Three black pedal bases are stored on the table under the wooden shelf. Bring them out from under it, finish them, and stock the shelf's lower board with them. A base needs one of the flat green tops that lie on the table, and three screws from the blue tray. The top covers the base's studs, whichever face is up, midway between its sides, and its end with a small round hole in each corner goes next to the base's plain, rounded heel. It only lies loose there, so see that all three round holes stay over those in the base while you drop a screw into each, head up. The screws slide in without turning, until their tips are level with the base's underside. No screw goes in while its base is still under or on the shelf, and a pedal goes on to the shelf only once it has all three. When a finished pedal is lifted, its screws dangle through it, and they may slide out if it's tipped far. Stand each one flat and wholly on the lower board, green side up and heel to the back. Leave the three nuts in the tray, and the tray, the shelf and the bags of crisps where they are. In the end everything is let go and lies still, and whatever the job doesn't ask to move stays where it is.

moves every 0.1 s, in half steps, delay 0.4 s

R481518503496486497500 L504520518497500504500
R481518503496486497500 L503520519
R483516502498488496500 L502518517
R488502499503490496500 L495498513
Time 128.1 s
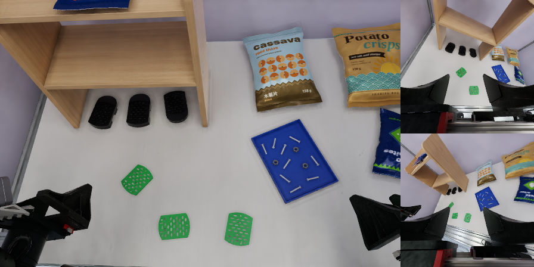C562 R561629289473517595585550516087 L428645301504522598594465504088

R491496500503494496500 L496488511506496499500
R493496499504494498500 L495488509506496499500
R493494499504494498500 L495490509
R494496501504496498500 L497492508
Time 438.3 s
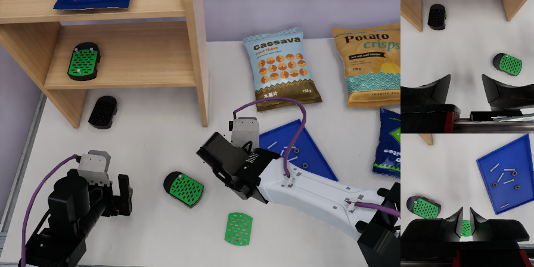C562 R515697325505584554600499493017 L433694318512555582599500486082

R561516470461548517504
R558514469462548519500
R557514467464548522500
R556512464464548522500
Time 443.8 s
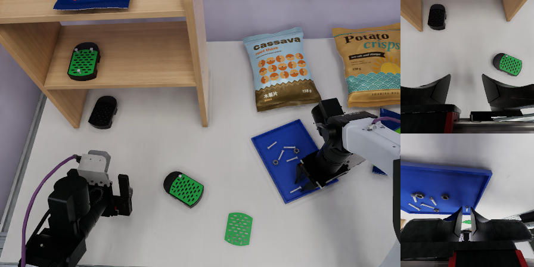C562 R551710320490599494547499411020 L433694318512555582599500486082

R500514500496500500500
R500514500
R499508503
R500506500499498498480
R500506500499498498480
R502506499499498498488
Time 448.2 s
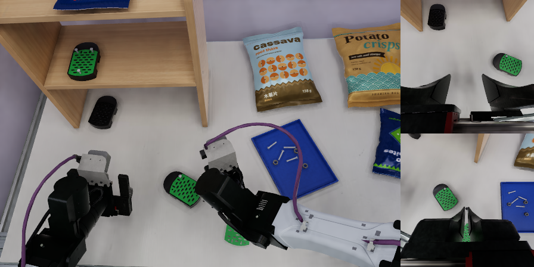C562 R498691321468558575592500540007 L433694318512555582599500486082

R404448487538444537494
R411452486535446541494
R413446487535446543494
R423458489528452540494
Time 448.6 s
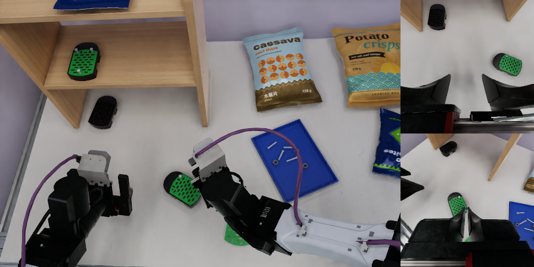C562 R488686322446541573581502559007 L433694318512555582599500486082

R434474492524460535494
R453470490520470528494
R464474491515480522494
R473468495513486518494
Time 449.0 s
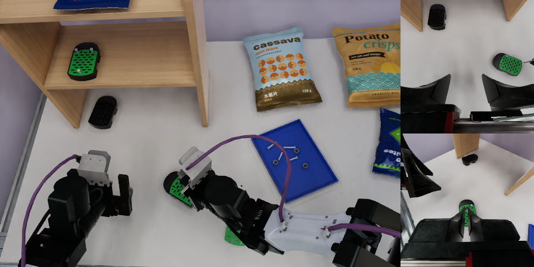C562 R476688321426528562565503576007 L433694318512555582599500486082

R479472499512490516494
R482484500510492511494
R485474501511494513494
R485468501510494511494
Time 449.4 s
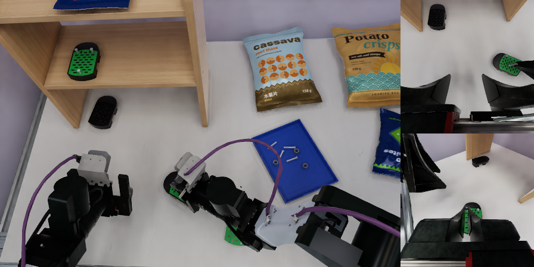C562 R471694321419522553556505583007 L433694318512555582599500486082

R483464502511494513494
R483468502508494512494
R483472502507494510494
R483472502507494510494
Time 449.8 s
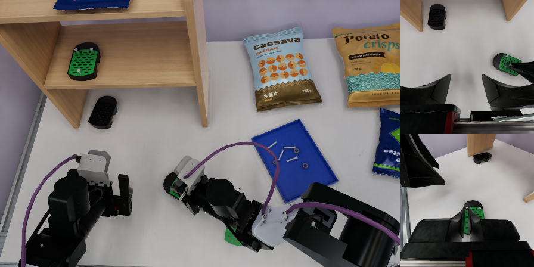C562 R471698320418524552555505584007 L433694318512555582599500486082

R483472502506494508494
R485472501506494508494
R487472500506494508494
R487472500506494508494
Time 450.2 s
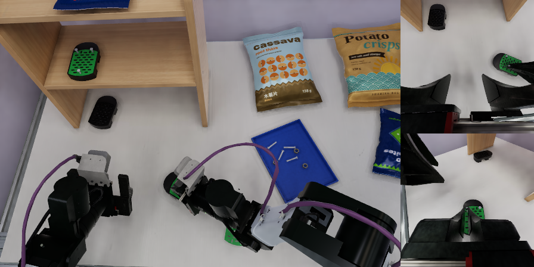C562 R470700320418525552555505584007 L433694318512555582599500486082

R487472500506494508494
R487472500506494508494
R487472500506494508494
R489474501506496508494
R490474503506498508494
R493476504505498506494
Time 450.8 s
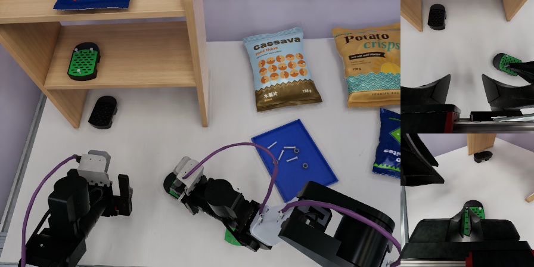C562 R470700321418524552554505584007 L433694318512555582599500486082

R495480503504500505494
R496486502
R500490500
R500492500
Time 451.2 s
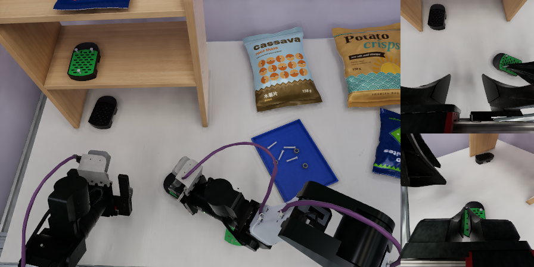C562 R469699320417523550553504585007 L433694318512555582599500486082

R500492500
R501494502
R501494502
R501494502
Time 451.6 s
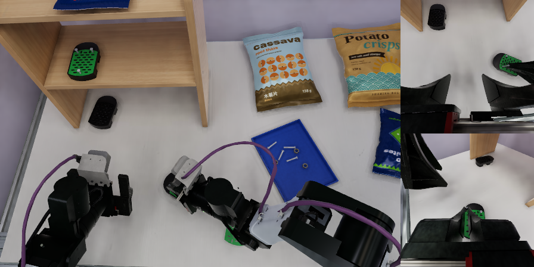C562 R468697321416521550552504585007 L433694318512555582599500486082

R500494500
R500494500
R500494500
R501494502
R501496502
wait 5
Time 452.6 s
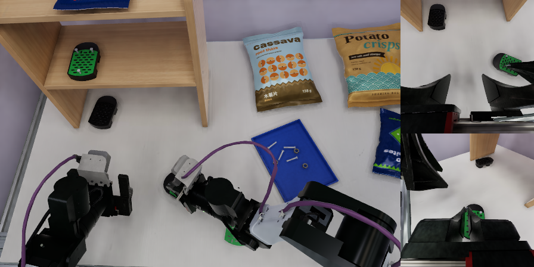C562 R468696321416520550552504585007 L433694318512555582599500486082

R503502501502500499494
R503502501504498498494
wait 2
R502506499
R502510499499498498494
R501514497
R501516497498500496494
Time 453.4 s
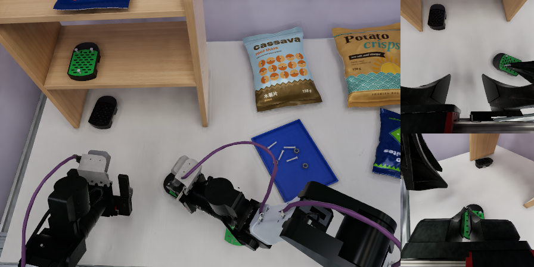C562 R468696321416520551552503585007 L433694318512555582599500486082

R503520496
R503524496
R504528498497500495494
R504530498497500495494
R502534499496500493494
R502536499495500494494
R502540499495500494494
R502544499494500492494
R501542497495500494494
R499536498495500494494
R499532498496500495494
R500530500496500495494
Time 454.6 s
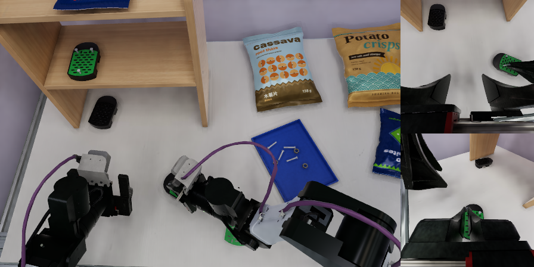C562 R468697321416521551552502585007 L433694318512555582599500486082

R500530500496500495494
R502526499
R499516498
R503514496
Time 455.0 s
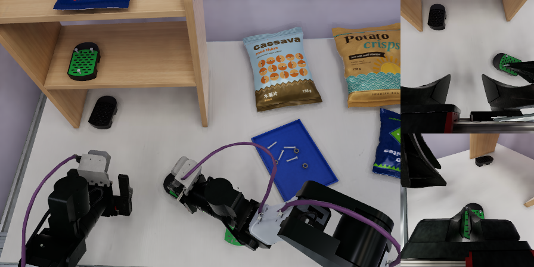C562 R469698321416522550552502585007 L433694318512555582599500486082

R503510496
R504510498
R503510496
R502508499
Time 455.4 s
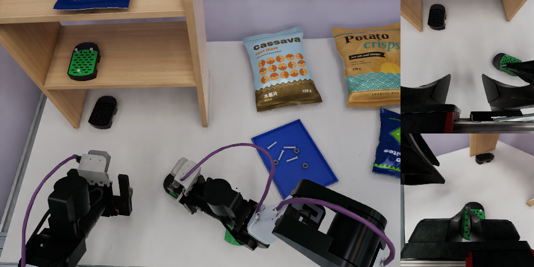C562 R468700321417523550552502585007 L433694318512555582599500486082

R503510496
R504508498
R503508496
R504508498
R502508499
R502508499
R503512496
R503516496498500496494
R503516496
R504516498
R505516497497500495494
R506516499497500495494
R505516497497500495494
R505516497497500495494
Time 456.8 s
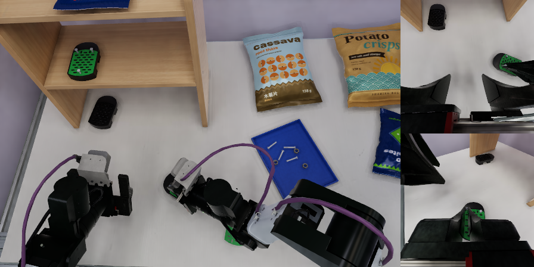C562 R468700321416522550552502585007 L433694318512555582599500486082

R505514496497500495494
R505514497497500495494
R505514497497500495494
R506514499497500495494
R505514497497500495494
R505514497497500495494
R503514496
R505514497
R504512498
R504510498
R504510498
R504510498
R504510498
R504510498
R504508498
R504508498
R504508498
R504508498
R504508498
R504510498
R505510497
R505510497
R507510496
R507510496
R507510496
R506510495
R506510495
R506510495
R507510496
R507510496
R505510497
R505510497
R505510497
R505510497
R507510496
R505510497
R501492502501500502494
R495476504504500507494
R492466506507500510494
R487458506509498513494
R486446507510498515494
R486436507511498517494
R485424505511500519494
R486412507512500521494
R487410504512500521494
R490410507512500521494
R491416504511500519494
R495420503511500519494
R493414504512498521494
R489408505516500523494
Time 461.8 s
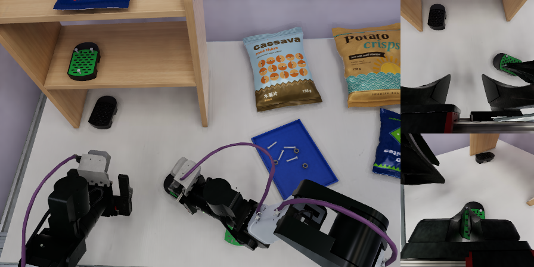C562 R469700321417524550552502585007 L433694318512555582599500486082

R486418507513500522494
R484426508513498522494
R483428511513500522494
R485434510512500521494
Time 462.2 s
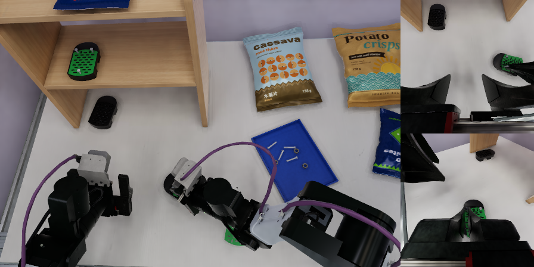C562 R470700320418527550552502585007 L433694318512555582599500486082

R484440508512500521494
R484446508511500519494
R484446508511500519494
R485450510511500517494
R487456511511500517494
R485456510511500517494
R484456508511500517494
R484456508511498517494
R485456510511500517494
R487456509511500517494
R484456508511498517494
R485456510511500517494
R487456509510500515494
R486456507510500515494
R486456507510500515494
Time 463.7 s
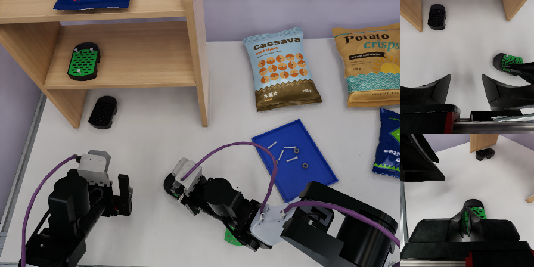C562 R470701320418527550552502585007 L433694318512555582599500486082

R487458509510500515494
R487458509509500513494
R488458508509500513494
R487460506509500513494
R487460506508500512494
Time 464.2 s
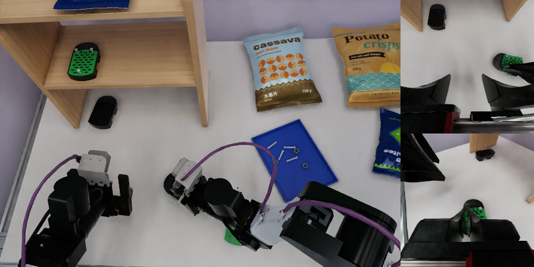C562 R470700320417526550552502585007 L433694318512555582599500486082

R489466505507500510494
R494474505504500507494
R495478504503500505494
R495482504
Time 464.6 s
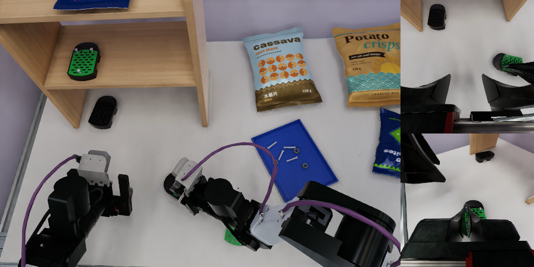C562 R470699320417524550552502585007 L433694318512555582599500486082

R495484503
R496486502
R496486502
R496488500
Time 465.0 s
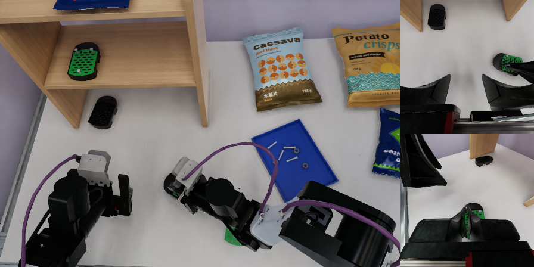C562 R469698321416521550552502585007 L433694318512555582599500486082

R496488500
R498490501
R500496500
hold
R501506497
R502506499
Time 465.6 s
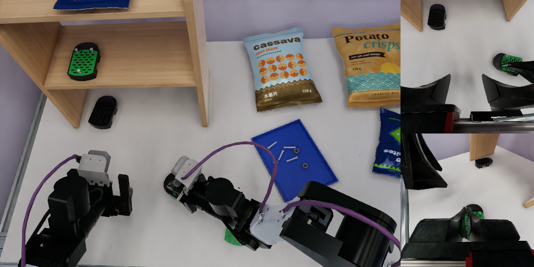C562 R468696321416520551552502585007 L433694318512555582599500486082

R502506499
R502506499
R502506499
R502506499
R502506499
R502506499
R505496497499500507494
R510486497497500517494
R513482496495500522494
R517484494493500526494
R512498492493500517494
R506508490492498511494
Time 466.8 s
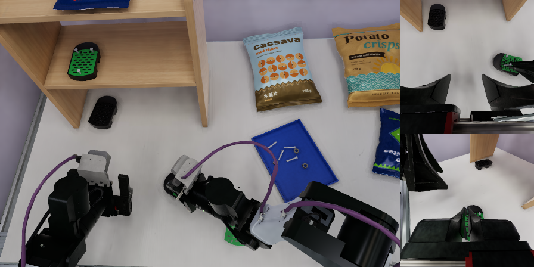C562 R468695321416519551552502585007 L433694318512555582599500486082

R505520491492498502494
R507528492492498497494
R507530492492498497494
R507530492494498496494
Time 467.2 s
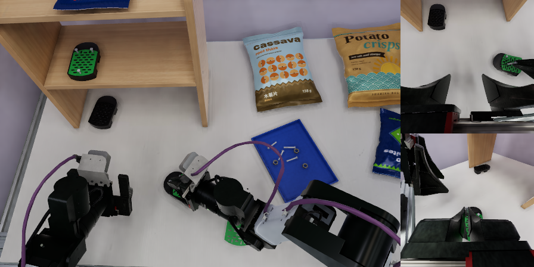C562 R470692322415512552553509585007 L433694318512555582599500486082

R507530492494498496494
R507530492494498496494
R508530494494500496494
R508530494494500496494
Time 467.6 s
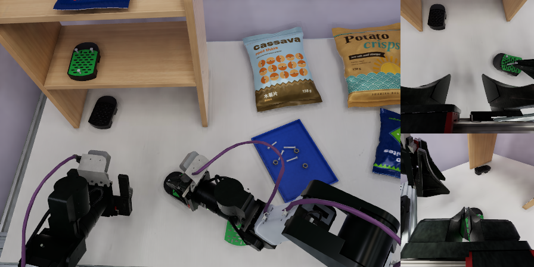C562 R469691321415511551552510585007 L433694318512555582599500486082

R508528494494500496494
R506524495
R503512496
hold
R498496501
hold
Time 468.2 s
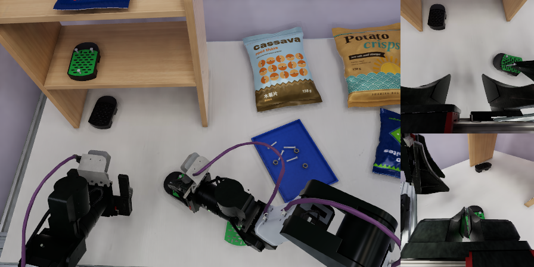C562 R470694321415513551552511585007 L433694318512555582599500486082

hold
hold
hold
R500508500
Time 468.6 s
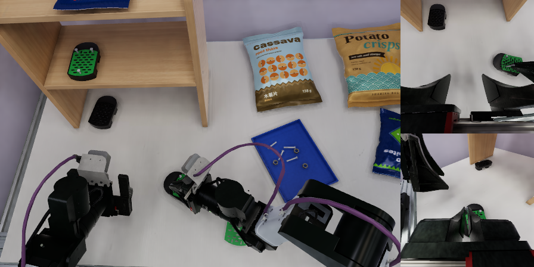C562 R470695320415514551552512584007 L433694318512555582599500486082

R500514500499500498494
R500518500
R500516500498500496494
R500512500
R500510500498500496494
R500512500
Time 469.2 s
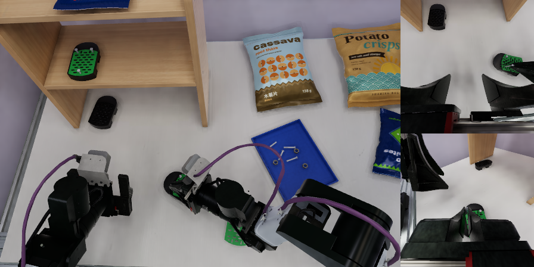C562 R470696320415514551552512584007 L433694318512555582599500486082

R502512499
R500516500498500496494
R498514501
R498512501498500496494
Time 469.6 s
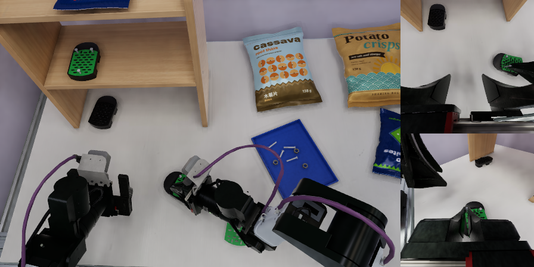C562 R471698320415516550552512584007 L433694318512555582599500486082

R497514504
R496518502497500495494
R496522502497500495494
R496522502496500493494
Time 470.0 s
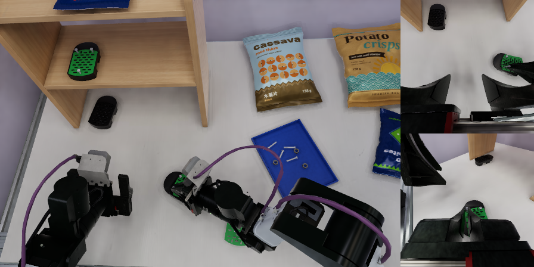C562 R471700320415516550552512584007 L433694318512555582599500486082

R497520504496500493494
R498522501496500491494
R498522501496500491494
R498522501496500491494
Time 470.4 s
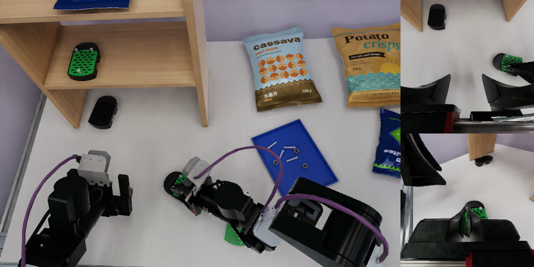C562 R471700320415515550552512584007 L433694318512555582599500486082

R499520503496500491494
R499520503496500493494
R500522500496500493494
R504520498496500493494
R505520497496500493494
R507520496496500493494
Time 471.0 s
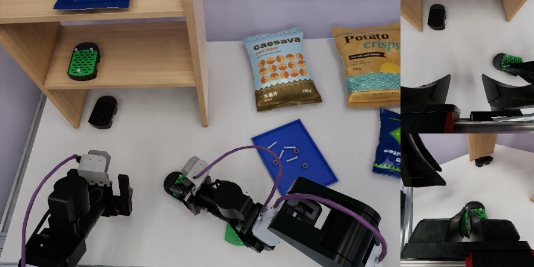C562 R470700321415515550552512584007 L433694318512555582599500486082

R507520496496500493494
R507520496496500493494
R506518495496500493494
R509514496497500495494
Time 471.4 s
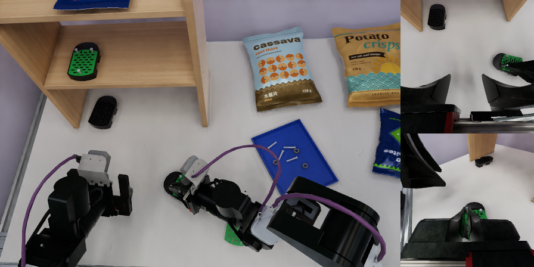C562 R469700321415515550552512584007 L433694318512555582599500486082

R510512493
R510510493
R510510493
R510510493
R510510493
R510510493
R510510493
R510510493
R509510496
R507510496
R507510496
R505510497
R505508497
R504508498
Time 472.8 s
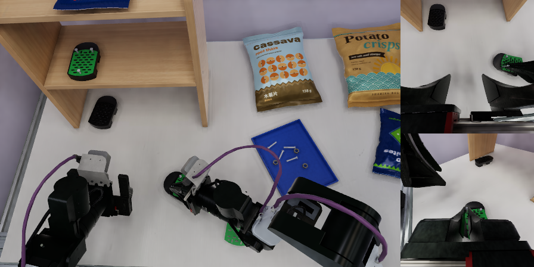C562 R470700321415516550552512584006 L433694318512555582599500486082

R502508499
R502508499
R502508499
R502508499
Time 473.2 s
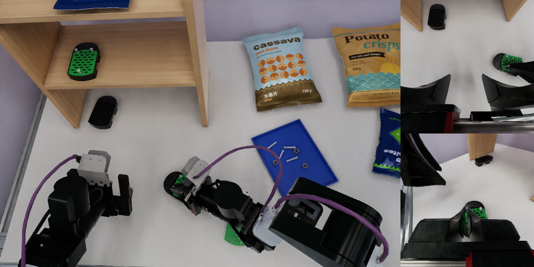C562 R470700320415516550552512584006 L433694318512555582599500486082

R502508499
R502508499
R502508499
R502506499
R502506499
R502506499
R498508501
R496508502
R495508503
R492508506
R490508507
R488508508
R487508509
R483510511
R484510512
R480510514500500500494
R482510513
R484510512
R486510512
R486510512
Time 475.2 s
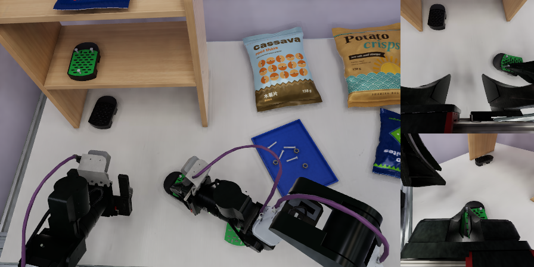C562 R470700320415516550552512584006 L433694318512555582599500486082

R487510511
R487510511
R487510511
R487510511
R487510511
R487510511
R487510511
R487510511
R487510511
R484494512503500505494
R478480515505500511494
R477470516508500512494
R475462517510500515494
R474452519511502517494
R474442519511502519494
R474432519512502521494
R473422518513500522494
R475418517513500522494
R477416516513500522494
R478420515512502521494
R480424514511502519494
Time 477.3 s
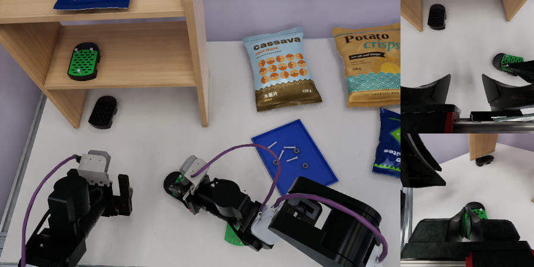C562 R469700321415516550552512585006 L433694318512555582599500486082

R492422506511502519494
R502422499511500519494
R500420500512500521494
R495430503512500521494
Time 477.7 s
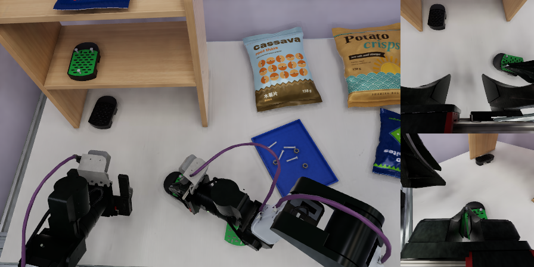C562 R469700321415518550552512585006 L433694318512555582599500486082

R485438510512502521494
R484440512512502521494
R484444512512500521494
R484450512511500519494
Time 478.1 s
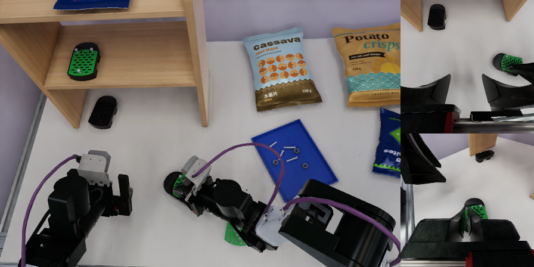C562 R472700319416522549552512584006 L433694318512555582599500486082

R485456510511500519494
R486458512511502517494
R486462512511502517494
R485468510510502515494
R485466510510500515494
R485466510510500515494
R486466512510500515494
R486466512510502515494
R486466512510502515494
R486466512510502515494
R485466510510500515494
R487468509509500513494
R488468508509500513494
R488468508508500512494
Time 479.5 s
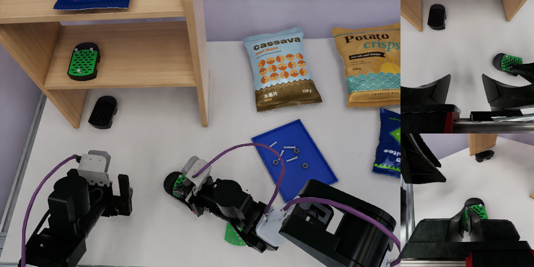C562 R472700319416521549552512584006 L433694318512555582599500486082

R490468507505500511494
R490470507505500511494
R490470507505500511494
R489470505505500511494
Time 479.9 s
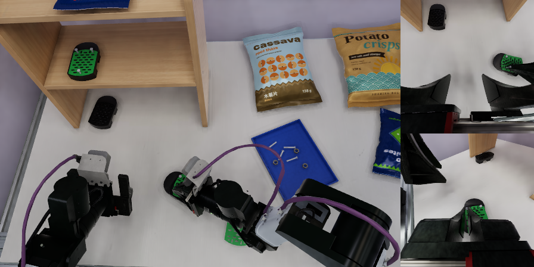C562 R472700319415519549552512585006 L433694318512555582599500486082

R491472504504500509494
R491472504504500509494
R491472504504500509494
R491474504504500509494
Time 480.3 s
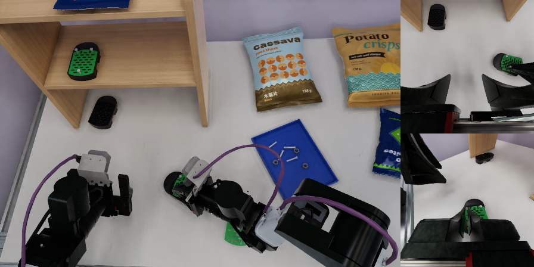C562 R471700319415519550552512585006 L433694318512555582599500486082

R493476504505500506494
R495480503504500507494
R498484501
R499488503
R500492500
